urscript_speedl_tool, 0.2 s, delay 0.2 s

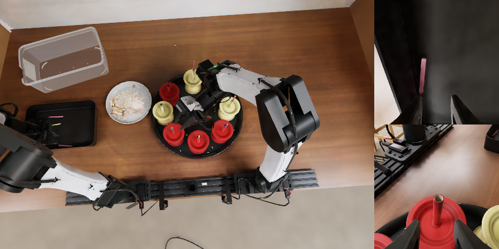R -29 683 217, -73 44 -52, -57 1 82, 31. L -491 752 177, 16 99 1, -7 0 100, 24. Camera 812, -1 96 29, 100 1 0

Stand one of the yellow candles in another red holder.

speedl(in_tool([0.000, 0.000, 0.000, 0.00, 0.00, 0.00]), a=5) # right
rq_move(166) # right
speedl(in_tool([0.000, -0.002, 0.009, 0.00, 0.00, 0.00]), a=5) # left
rq_move(190) # left
